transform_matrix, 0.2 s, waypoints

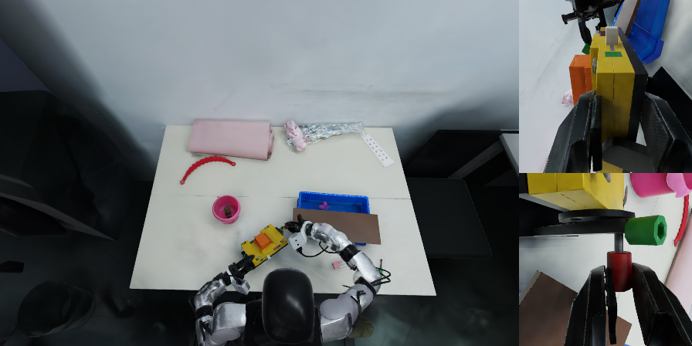R 324 -39 119, 31 68 -66, 56 43 71, 16. L 192 92 114, 60 -80 -1, -42 -30 -86, 28. Camera 15 51 1146, 47 3 -88, 4 -100 -1
right matrix: -0.770 0.559 0.306 0.324 0.587 0.434 0.684 -0.039 0.249 0.707 -0.662 0.119; gripper: 0.016
left matrix: -0.681 -0.417 0.602 0.192 -0.520 -0.304 -0.798 0.092 0.516 -0.857 -0.010 0.114; gripper: 0.028

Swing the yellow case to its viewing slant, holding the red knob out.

right matrix: -0.768 0.556 0.317 0.326 0.594 0.436 0.676 -0.041 0.237 0.708 -0.665 0.120; gripper: 0.000
left matrix: -0.581 -0.549 0.601 0.195 -0.441 -0.408 -0.799 0.093 0.684 -0.729 -0.005 0.120; gripper: 0.017
